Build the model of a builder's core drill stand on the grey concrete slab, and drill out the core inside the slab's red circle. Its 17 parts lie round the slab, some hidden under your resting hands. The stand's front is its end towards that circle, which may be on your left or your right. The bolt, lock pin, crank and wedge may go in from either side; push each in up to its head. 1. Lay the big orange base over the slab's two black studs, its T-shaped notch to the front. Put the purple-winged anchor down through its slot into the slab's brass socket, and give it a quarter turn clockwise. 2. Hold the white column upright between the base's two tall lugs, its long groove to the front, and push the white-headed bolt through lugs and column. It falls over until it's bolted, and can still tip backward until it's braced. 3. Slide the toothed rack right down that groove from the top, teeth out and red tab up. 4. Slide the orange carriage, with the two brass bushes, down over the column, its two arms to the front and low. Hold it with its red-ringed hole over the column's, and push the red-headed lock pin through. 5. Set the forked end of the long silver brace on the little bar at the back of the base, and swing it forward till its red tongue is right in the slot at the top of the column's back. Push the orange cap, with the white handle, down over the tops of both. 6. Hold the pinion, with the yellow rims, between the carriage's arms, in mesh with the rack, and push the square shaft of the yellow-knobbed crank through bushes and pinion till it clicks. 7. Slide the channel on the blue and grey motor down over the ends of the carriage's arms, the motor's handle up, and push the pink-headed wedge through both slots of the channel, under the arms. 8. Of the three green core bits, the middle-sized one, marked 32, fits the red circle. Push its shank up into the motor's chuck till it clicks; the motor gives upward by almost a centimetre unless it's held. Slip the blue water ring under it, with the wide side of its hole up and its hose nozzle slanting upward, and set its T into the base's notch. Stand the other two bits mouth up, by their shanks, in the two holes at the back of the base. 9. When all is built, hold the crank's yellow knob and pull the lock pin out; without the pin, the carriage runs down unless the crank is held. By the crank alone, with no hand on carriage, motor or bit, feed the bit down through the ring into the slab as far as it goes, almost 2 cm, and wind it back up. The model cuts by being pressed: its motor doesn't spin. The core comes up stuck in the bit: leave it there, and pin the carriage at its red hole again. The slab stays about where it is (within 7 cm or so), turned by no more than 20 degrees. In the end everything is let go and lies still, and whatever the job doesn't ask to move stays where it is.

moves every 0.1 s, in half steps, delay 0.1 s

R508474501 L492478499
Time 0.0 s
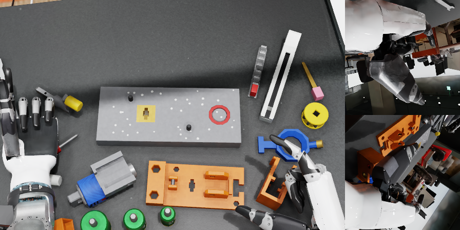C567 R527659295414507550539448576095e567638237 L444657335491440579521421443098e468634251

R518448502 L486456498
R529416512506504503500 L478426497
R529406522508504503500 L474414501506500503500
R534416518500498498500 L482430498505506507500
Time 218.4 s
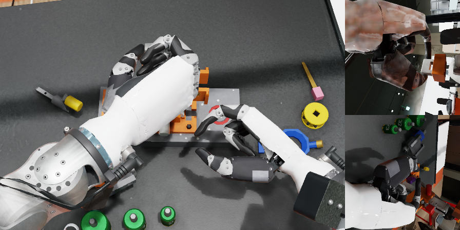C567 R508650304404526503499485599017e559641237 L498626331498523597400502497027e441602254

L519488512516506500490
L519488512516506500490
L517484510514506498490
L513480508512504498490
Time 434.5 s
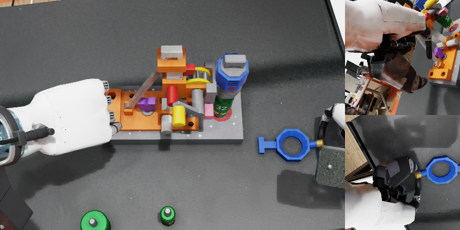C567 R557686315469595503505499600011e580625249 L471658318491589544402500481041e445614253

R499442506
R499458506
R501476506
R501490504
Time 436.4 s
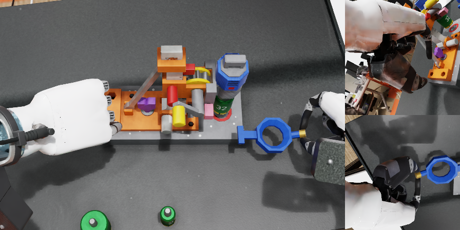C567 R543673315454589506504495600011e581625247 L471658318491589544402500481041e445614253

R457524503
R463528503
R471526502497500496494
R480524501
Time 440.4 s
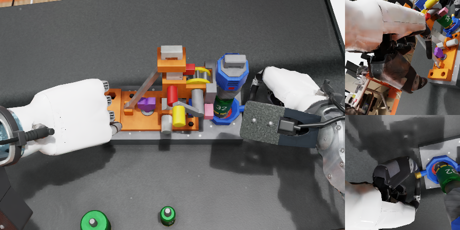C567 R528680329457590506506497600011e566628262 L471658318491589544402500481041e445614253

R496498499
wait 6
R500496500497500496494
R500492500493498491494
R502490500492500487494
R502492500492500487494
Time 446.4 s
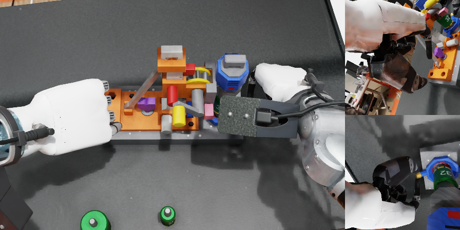C567 R527678328473596499505503600011e564625266 L471658318491589544402500481041e445614253

R503484504490498483494
R503488504493498489494
R503492504499500494494
R501494506
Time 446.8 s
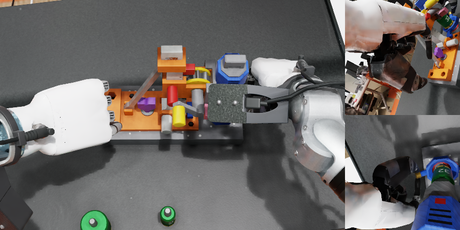C567 R528677328479598493504508600011e562623269 L471658318491589544402500481041e445614253

R501492508
R499492508
R499490508
R499492508
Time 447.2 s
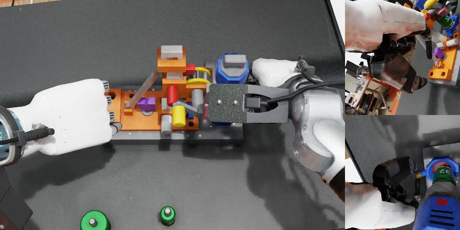C567 R528677328480598493505508600011e562623269 L471658318491589544402500481041e445614253

R499494506
R499496504
hold
hold
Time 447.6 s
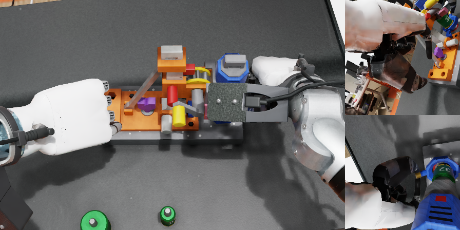C567 R528677329480598495504506600011e562623269 L471658318491589544402500481042e445614253

R500500502500500498494
R500502502
R502504500
R502508498
R500506500
R500506500
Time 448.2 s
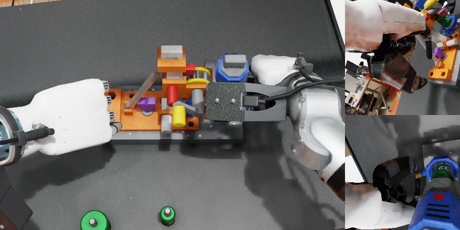C567 R528677329481598495505506600011e562623270 L471658318491589544402500481042e445614253

R498506500
R496504501
R498506500502500500494
R500506500506500503494
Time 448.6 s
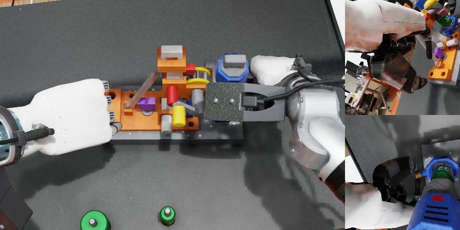C567 R528677329481598495504506600011e561623270 L471658318491589544402500481042e445614253

R500506500508500503494
R500506498507500505494
R500506498507500505494
R500504498507500505494
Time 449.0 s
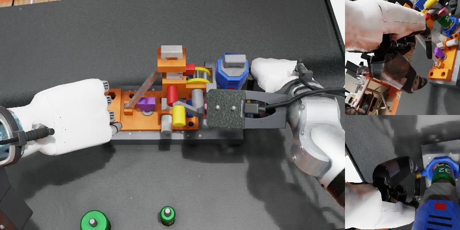C567 R528679329479598499504502600011e562624268 L471658318491589544402500481042e445614253

R500504498505502505494
R500506498505502505494
R502506498505500505494
R502506498505500505494
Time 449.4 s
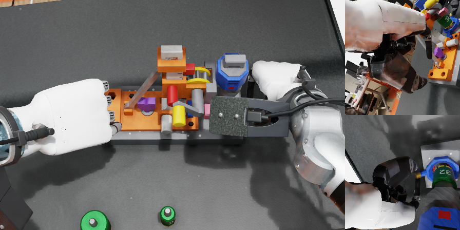C567 R528679329477597503504498600011e563626266 L471658318491589544402500481042e445614253

R501506496505500505494
R501508496507502507494
R501506496505502505494
R500504498
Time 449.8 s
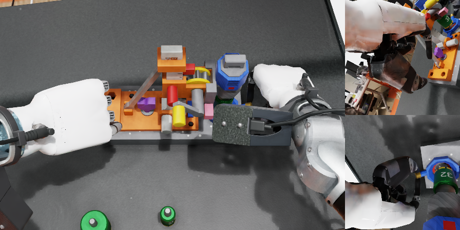C567 R528680329475597507504494600011e564627265 L471658318491589544402500481042e445614253

hold
hold
R500504498
R500504498
hold
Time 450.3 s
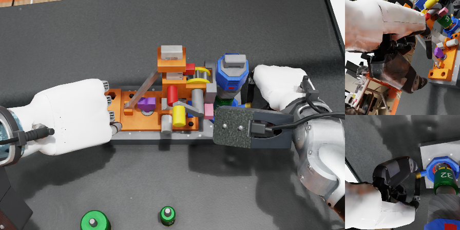C567 R528681329475597507505494600011e564627264 L471658318491589544402500481042e445614253

hold
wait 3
R498500500499498496494
R498500500499498490494
R500502498499500490494
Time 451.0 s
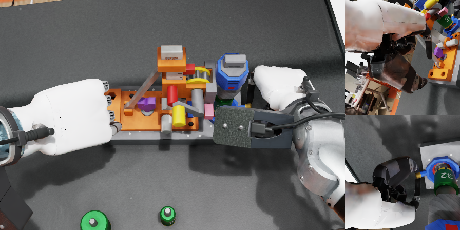C567 R528681329476597507505494600011e564627264 L471658318491589544402500481042e445614253

R500504498499500492494
hold
hold
hold
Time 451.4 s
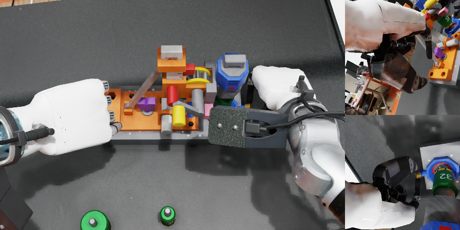C567 R528681329478597507505494600011e563627265 L471658318491589544402500481042e445614253

hold
hold
hold
hold
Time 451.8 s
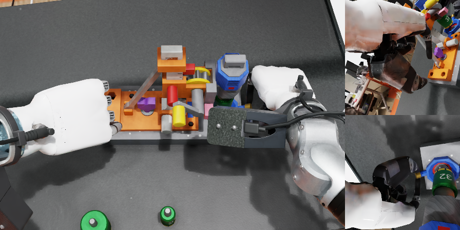C567 R528681329479598507505494600011e563627265 L471658318491589544402500481042e445614253

hold
R500500500500500500520
R500498502500500502520
R500498502500500502513
R498496502
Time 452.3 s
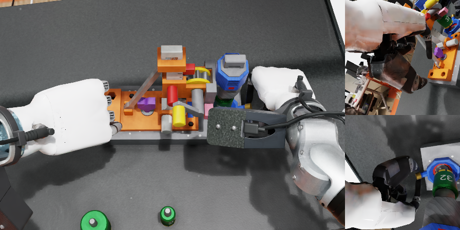C567 R528682329480598506505495600020e563627265 L471658318491589544402500481042e445614253

R498494504
R498494504
R498494504
R498494504
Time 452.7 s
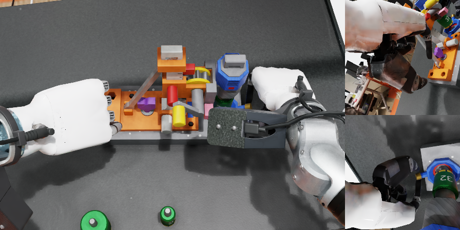C567 R528682329479598506505495600020e563627265 L471658318491589544402500481042e445614253

R498496504
R500496502
hold
hold
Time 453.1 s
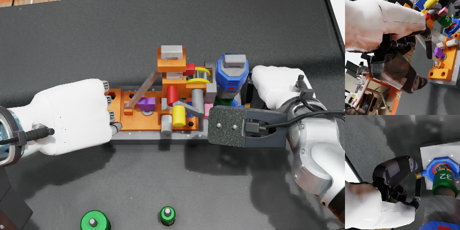C567 R528681329479597506505495600020e563627265 L471658318491589544402500481042e445614253

hold
hold
R502492498 L494478519507488493500
R504484499 L487458539514478484500
R506474497 L484444548519468474500
